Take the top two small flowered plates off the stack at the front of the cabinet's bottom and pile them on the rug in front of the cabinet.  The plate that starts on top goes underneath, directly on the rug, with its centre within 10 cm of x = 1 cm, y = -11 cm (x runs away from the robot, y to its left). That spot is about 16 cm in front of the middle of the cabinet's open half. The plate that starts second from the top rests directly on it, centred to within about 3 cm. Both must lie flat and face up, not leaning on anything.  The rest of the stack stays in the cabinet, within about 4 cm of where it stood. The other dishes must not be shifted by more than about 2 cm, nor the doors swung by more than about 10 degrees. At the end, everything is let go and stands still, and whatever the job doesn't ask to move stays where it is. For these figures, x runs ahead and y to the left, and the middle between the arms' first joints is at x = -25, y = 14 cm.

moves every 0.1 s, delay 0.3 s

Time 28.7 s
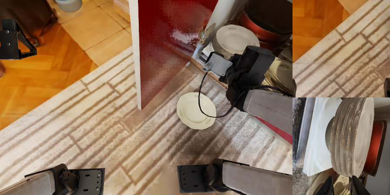C565 R588610340538545581519411541021 L429565306498588547600499505098

R502487507503499498500
R502487507503499498500
R502487507503499498500
R502487507503499499500
R502487507503499499500
R501490506503499499500
R501493504
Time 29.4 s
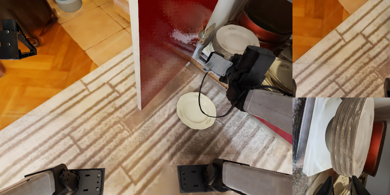C565 R588610341538545581518411541021 L429565306498588547600499505098

R501494504
R501495503
R501495503
R501495503
R501495503
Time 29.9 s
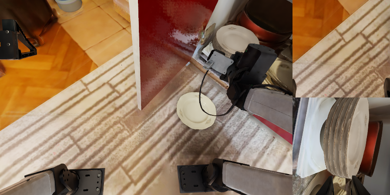C565 R588608342538543582518410539021 L429565306498588547600499505098

R501495503
R501495503
R501495503
R501495503
R501495503
R501495503
R500496502
R500497501
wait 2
R502501506
R505503510
R506504512
R505505510
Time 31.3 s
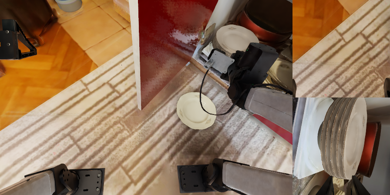C565 R589607342537542583517409539021 L429565306498588547600499505098

R503503509
R502502506
R502502505
R503501506
R503501508
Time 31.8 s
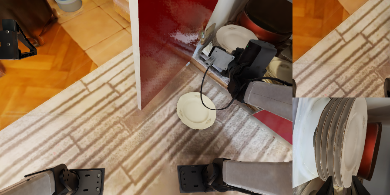C565 R591609347537542582517409539021 L429565306498588547600499505098

R502501506
R501501503
hold
hold
hold
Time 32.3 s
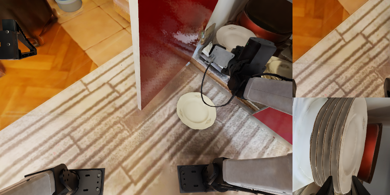C565 R592609349537542583517409539021 L429565306498588547600499505098

R501501502
R502501504
R503501506
R503501507
R503501506
R502498505
R502495505501501500500
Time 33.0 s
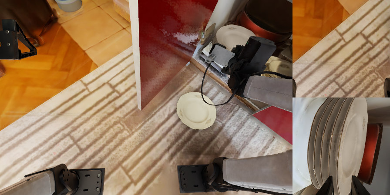C565 R593610351537542582517409539021 L429565306498588547600499505098

R501495504
R502498505
R503497507
R504499508
R504500508
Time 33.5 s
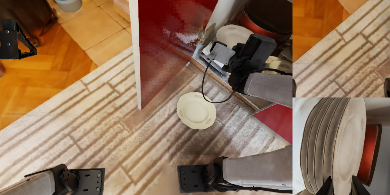C565 R593609352538542583517409538021 L429565306498588547600499505098

R504500508500501500500
R504499508
R503498505
R502498503
R502498501
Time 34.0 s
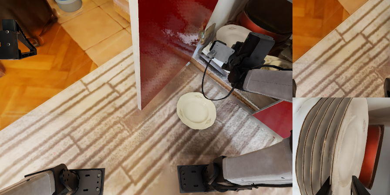C565 R594611356538543582517410539021 L429565306498588547600499505098

R502498501
R502498501
R502498501
R502498501
R501498501
R501498501
R501498501
R501498501
R500498500
R500498500
R500498500
R500498500
R500498500
R500498500
R500498500
R500498500
R500498500
R500498501
R500498501
R500498501
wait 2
R500499500500500500478
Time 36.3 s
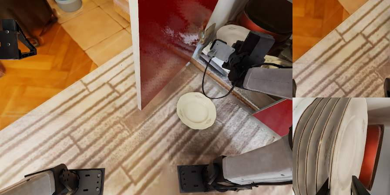C565 R595611356538543582518410539021 L429565306498588547600499505098

R499499500500500500478
R499499500500500500495
hold
R499494499
R499488499
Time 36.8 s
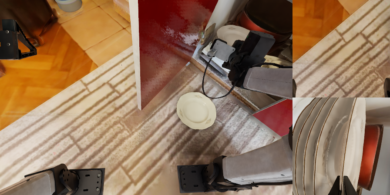C565 R595610356538542582517409539004 L429565306498588547600499505098

R493469491504500498496
R487450482510499496496
R482448473512499495496
R476458466510499496496
R474478462505500497496
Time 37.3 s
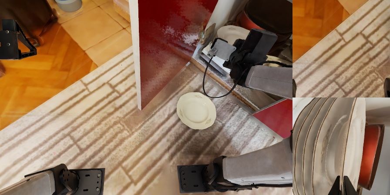C565 R594605355538542583517409538004 L429565306498588547600499505098

R483495472
R484499470
R482501466
R476500458
R484497470502503499496
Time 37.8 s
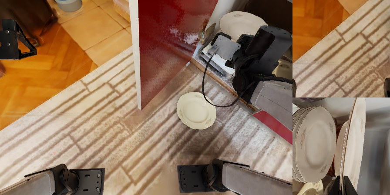C565 R586592346537532587513405529004 L429565306498588547600499505098

R487501470502506500496
R485508466499510501496
R481513459498511502496
R491507469500511501496
R495508469502513501496
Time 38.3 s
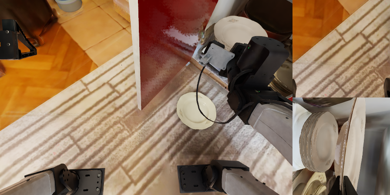C565 R575592333537533587512406531004 L429565306498588547600499505098

R493514465500514501496
R487520459499514501496
R496513469501513501496
R499513471503515501496
R497518467502516500496
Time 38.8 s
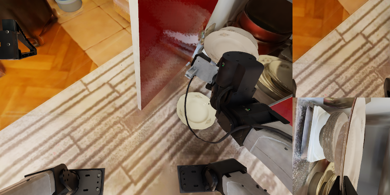C565 R567595323542537583515407534004 L429565306498588547600499505098

R492524463501516500496
R500516472504515501496
R502516476507517501496
R500518474508517501496
R495523472507516500496
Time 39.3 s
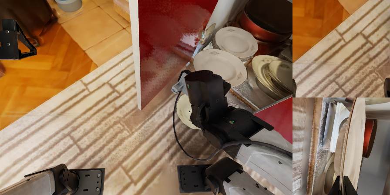C565 R559602312548543577518410539004 L429565306498588547600499505098

R497507484513514503496
R496504491517515505496
R495508491516514504496
R493520487513513502496
R496511492513510502496
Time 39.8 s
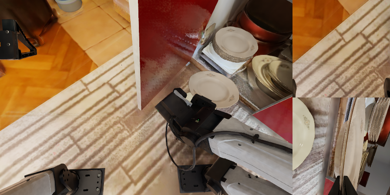C565 R555615301558548566523413543004 L429565306498588547600499505098

R496514495514507503496
R495520495513503502496
R496530492509501499496
R502521492507500497496
R508523492505500495496
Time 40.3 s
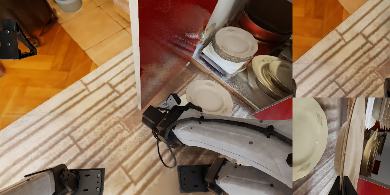C565 R552625296565547561530412536004 L429565306498588547600499505098

R510525493504499494496
R512527492503498492496
R514522491502498492496
R514511492502498492496
R514507493502497492496
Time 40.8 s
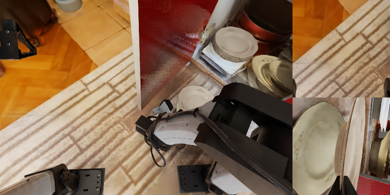C565 R548640296564547561536412530004 L429565306498588547600499505098

R513506495502497492496
R514506494501497491496
R515504494501497490496
R514502495502497491496
R514499495502497491496
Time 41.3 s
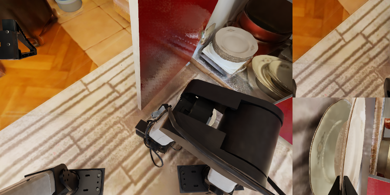C565 R548647295564547561537412529004 L429565306498588547600499505098

R513499495502497492496
R512501495501497493496
R513503494501497493496
R513502493500498493496
R514501492498498493496
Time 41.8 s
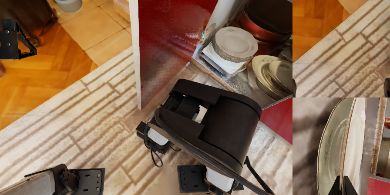C565 R548649295565545562534411529004 L429565306498588547600499505098

R513500492498499494496
R513500492498499494496
R513500492498499494496
R512500492498499494496
R512500492498499495496
R512500492499499495496
R512500492498499495496
R512500492498499495496
R512500492498499495496
R512500492498499495496
R512500492498499495496
R512500492498499495496
R512500492498499495496
R512500492498499495496
R512500492498499495496
R509499494498499496496
R505499497
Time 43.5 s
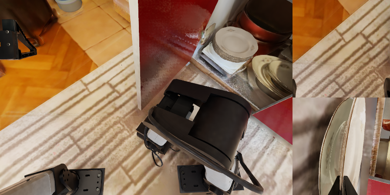C565 R549650295565542564532409528004 L429565306498588547600499505098

R503499498
R503499498
R503499498
R503499498
R503499498
R502499499
hold
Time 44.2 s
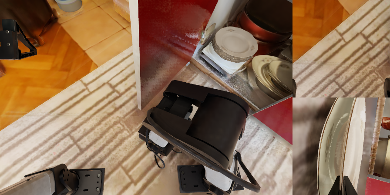C565 R551650294565542563530409529004 L429565306498588547600499505098

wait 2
R500499501500500500514
R500500501501500500506
R499501501501500500518
R499501501501500500512
R498500500501500501507
